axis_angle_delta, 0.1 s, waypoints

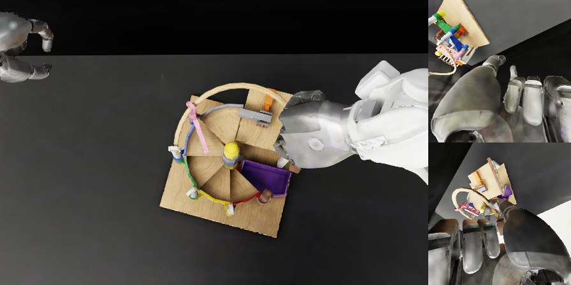R 429 -95 317, 43 4 -90, 8 -100 -1, 5, tips -43 -87 190, -41 -99 191, -26 -77 96, -8 -80 90, 10 -86 79. L 565 331 250, 3 -26 -97, 99 12 0, 23, tips -46 79 193, -44 110 193, -25 79 99, -6 81 93, 14 87 84. Camera 260 33 1030, 20 0 -98, 2 -100 0

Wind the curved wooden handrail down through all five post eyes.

right position: 0.3 0.1 -0.1; rotation: 0.02 0.04 1.00 1.5; gripper: 0.0; thumb: 0.0 0.0 0.0; index: 0.0 0.0 0.0; ring: 0.0 0.0 0.0; little: 0.0 0.0 0.0
left position: 0.0 0.0 0.0; rotation: 0.80 -0.14 -0.58 0.1; gripper: 2.6; thumb: 0.0 0.1 0.0; index: 0.0 0.0 0.0; middle: 0.0 0.0 0.0
